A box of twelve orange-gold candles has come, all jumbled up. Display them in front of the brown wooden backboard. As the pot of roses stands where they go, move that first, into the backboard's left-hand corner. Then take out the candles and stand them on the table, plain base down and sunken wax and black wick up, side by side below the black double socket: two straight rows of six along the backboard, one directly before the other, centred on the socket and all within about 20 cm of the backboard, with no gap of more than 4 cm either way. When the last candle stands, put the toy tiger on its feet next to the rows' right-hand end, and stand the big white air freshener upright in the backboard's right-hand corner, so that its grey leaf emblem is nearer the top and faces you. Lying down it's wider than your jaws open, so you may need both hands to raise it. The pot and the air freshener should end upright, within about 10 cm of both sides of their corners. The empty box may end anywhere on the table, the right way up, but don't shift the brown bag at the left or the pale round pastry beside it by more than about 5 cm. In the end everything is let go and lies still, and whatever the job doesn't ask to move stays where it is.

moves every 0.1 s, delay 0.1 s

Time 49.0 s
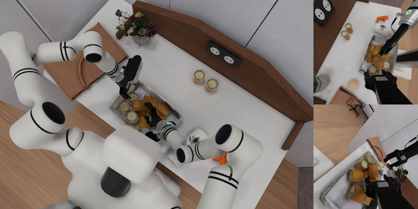C574 R491752314456564563504431573060e551651266 L475744334523597492465501406060e403658335

L489498499500501502500
L491498499500502502500
L492498500501502502500
L491498499501502502500
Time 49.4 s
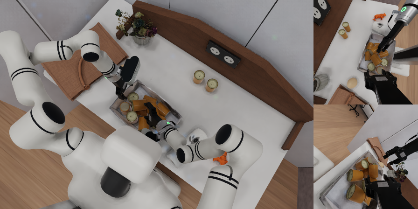C574 R491752314456564563504431573060e551651266 L472744334521597492463500407060e402656334

L491499499
L494499500
L497500501
hold
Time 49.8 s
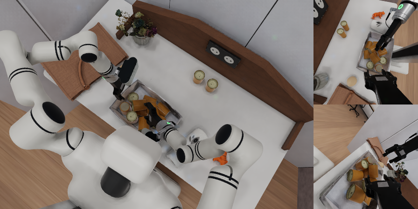C574 R491752314456564563504431573060e551651266 L470743333520598492461500408060e401655334

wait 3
R496507506500501500500
R491514511500502501500
R487516512
R487516511
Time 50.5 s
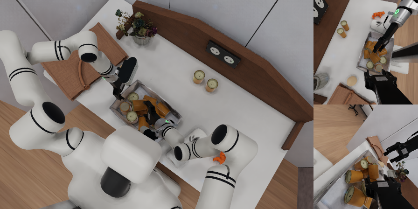C574 R489757317457564564505431572060e548655266 L469743333520598492461500408060e401655334

R489514511
R490513510
R490512509
R490511509
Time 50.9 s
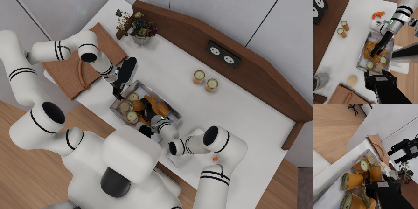C574 R485761322457563564506431572060e545660266 L469743333520598492461500408060e401655334

R495508505500500500476
R500500500500500500500
R500500500500500500509
R501500500500500500512
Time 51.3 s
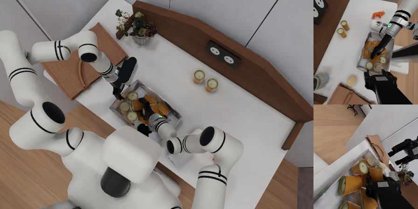C574 R484762323456563564506430572050e543661266 L469743333520598492461500408060e401655334

R502500504500501500509
R501502499
R501502499
R501502499
